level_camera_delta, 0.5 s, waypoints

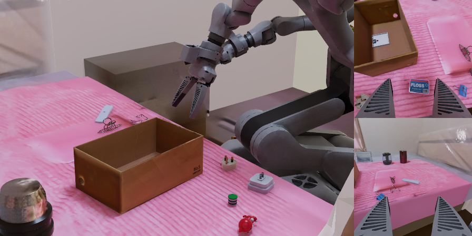R 58 671 2144, -90 37 -24, -27 -3 96, 119. L 23 688 1732, -41 88 -22, -48 -1 87, 108. Camera 833, 0 38 92, 100 0 0

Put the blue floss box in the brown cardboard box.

L516557537498505501501
